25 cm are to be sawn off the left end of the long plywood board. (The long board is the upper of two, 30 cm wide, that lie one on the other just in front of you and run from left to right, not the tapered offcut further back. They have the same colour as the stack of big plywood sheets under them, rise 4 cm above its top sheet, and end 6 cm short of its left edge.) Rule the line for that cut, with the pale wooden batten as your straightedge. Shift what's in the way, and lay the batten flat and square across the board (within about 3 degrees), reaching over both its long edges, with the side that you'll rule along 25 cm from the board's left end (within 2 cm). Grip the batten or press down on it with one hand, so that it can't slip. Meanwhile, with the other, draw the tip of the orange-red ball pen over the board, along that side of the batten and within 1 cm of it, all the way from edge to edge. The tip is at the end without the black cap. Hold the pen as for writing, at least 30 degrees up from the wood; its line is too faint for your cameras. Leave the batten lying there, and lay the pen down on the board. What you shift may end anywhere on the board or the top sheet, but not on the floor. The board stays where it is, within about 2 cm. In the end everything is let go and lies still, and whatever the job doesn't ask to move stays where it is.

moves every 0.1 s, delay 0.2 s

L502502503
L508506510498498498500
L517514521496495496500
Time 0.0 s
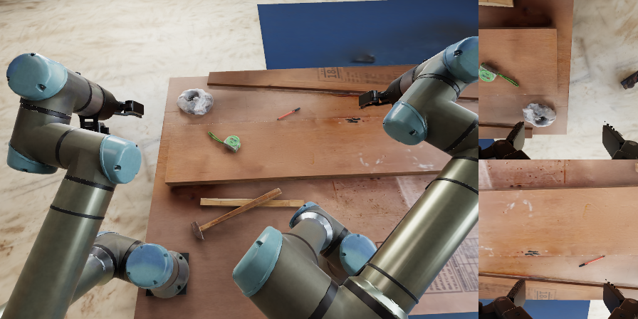C559 R596644374502587549400502500088 L415643367501587550400501499088

L528522532493491493500
L537530541492488492500
L546539547490486491500
L553548549489484491500
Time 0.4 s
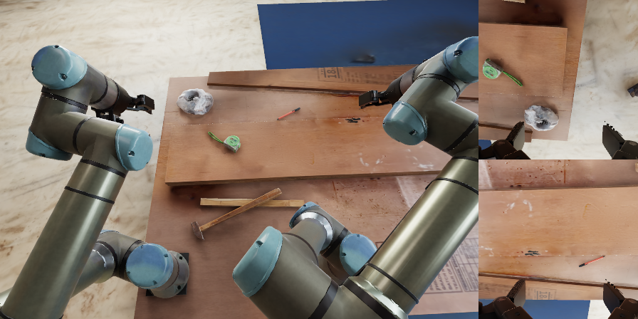C559 R596644374502587549400502500088 L420648373502589546400505494088

L560557549487482491500
L564565546486481492500
L567572542486480493500
L568578535486479494500
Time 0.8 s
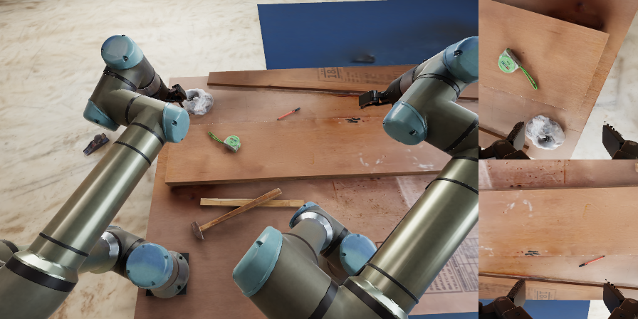C559 R596644374502587549400502500088 L441667392504595532406514470088

L567581528486478496500
L564583520487479498500
L558581514488480500500
L552577507489482501500
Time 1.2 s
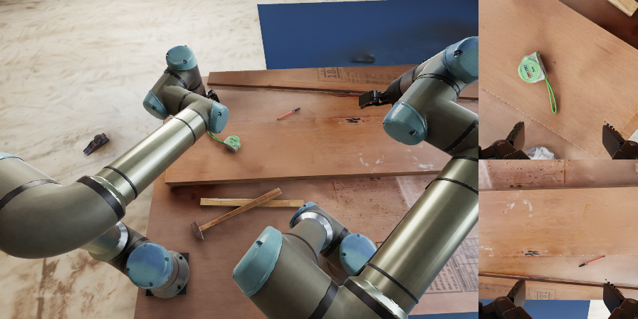C559 R596644374502587549400502500088 L465695404504599516418513444088

L544568503490484501500
L536557499493487501500
L526544498495490501500
L516527497497494501500
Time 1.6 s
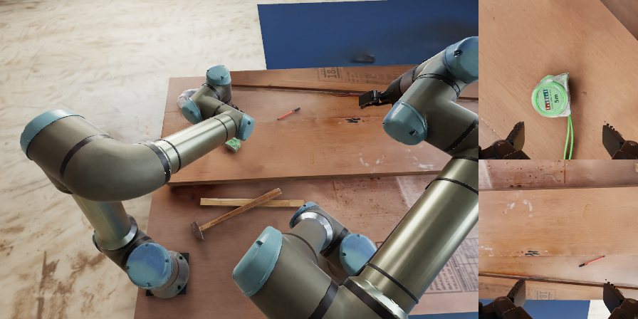C559 R596644374502587549400502500088 L481719407501600504431504428088

L506513498498497501500
L502502500
hold
hold
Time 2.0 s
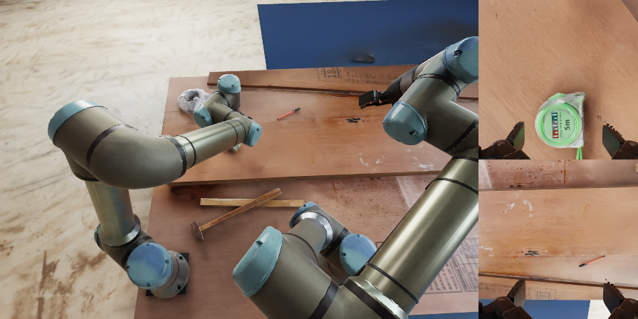C559 R596644374502587549400502500088 L488731406500600500438500421088

hold
R498503501499498500500
R492513505498493498500
R483527511496485496500
R471543515494476494500
R460556517492469493500
R448568514491462492500
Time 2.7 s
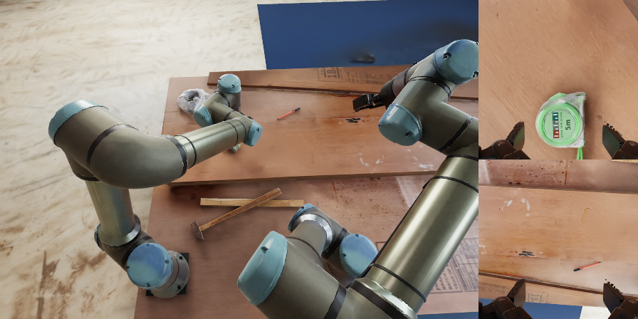C559 R593650377499589546401505489088 L488731406500600500438500421088

R437576510491457490500
R427583500490453489500
R421587489490450488500
R419589476491449488500
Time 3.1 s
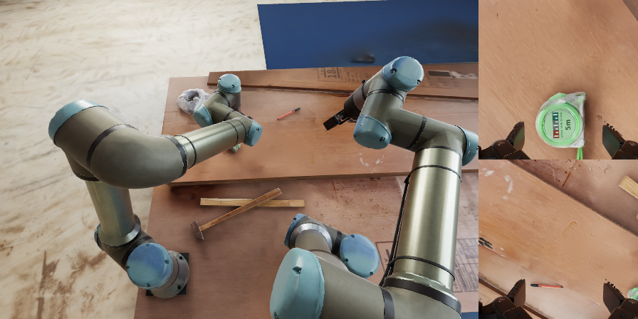C559 R573675381490594533418511443088 L488731406500600500438500421088

R421587464492448489500
R426583453492449489500
R436577445493451489500
R447568442494455490500
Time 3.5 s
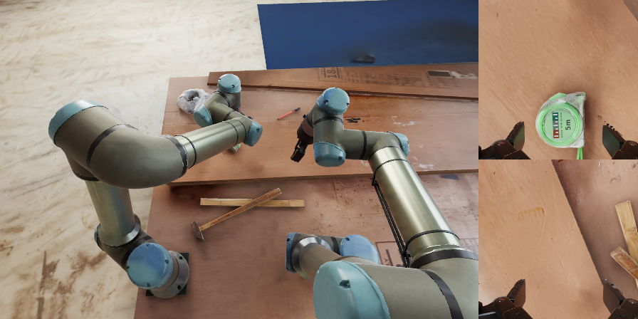C559 R545706372489598515470511405088 L488731406500600500438500421088

R459558443495460492500
R470546449495467493500
R481534460497475494500
R490520475498485496500
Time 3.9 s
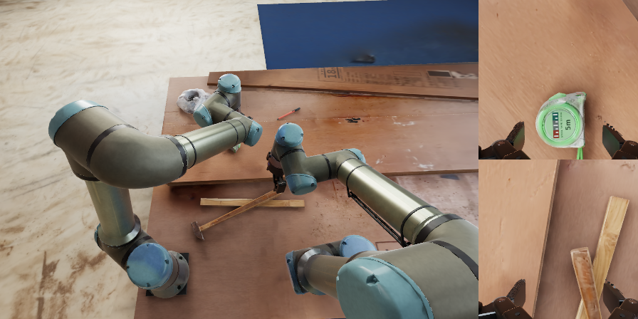C559 R526730352496600503526504403088 L488731406500600500438500421088

R496509489500493499500
R499502497
hold
hold
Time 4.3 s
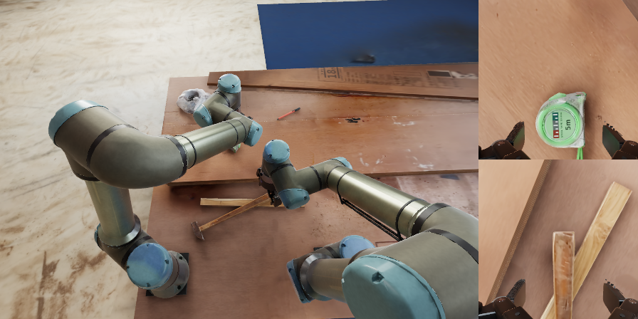C559 R523737343500600500543500410088 L488731406500600500438500421088

hold
hold
R500505500500500500464 L500505500
R500509500500500500464 L500508500
R500512500499500500466 L500511500
